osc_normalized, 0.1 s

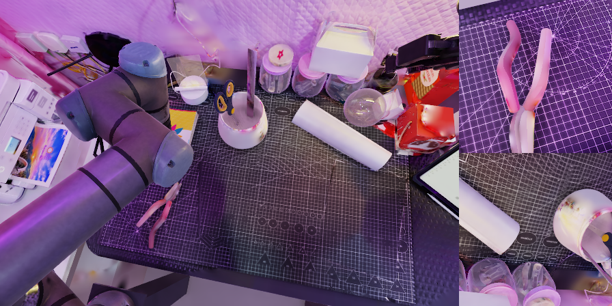R 584 -215 430, 32 43 -84, -28 89 35, 46. L 428 262 170, -33 13 -94, 31 95 2, 88. Camera 262 -8 820, 31 13 -94, 17 -98 -8

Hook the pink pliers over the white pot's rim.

[0.000, 0.000, 0.000, 0.000, 0.000, 0.000, -0.04, -0.011, -0.013, -0.034, 0.006, 0.027, -0.002, -1.00]
